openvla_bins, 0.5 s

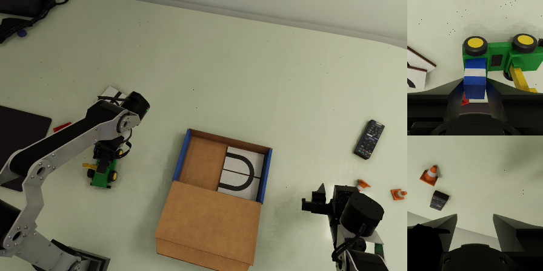R 337 136 670, 29 -41 86, -96 -5 29, 51. L -277 34 730, -49 23 84, -17 92 -35, 26. Camera 771, -1 -35 -94

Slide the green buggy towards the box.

164 146 137 167 134 186 149 128 128 128 128 128 128 27
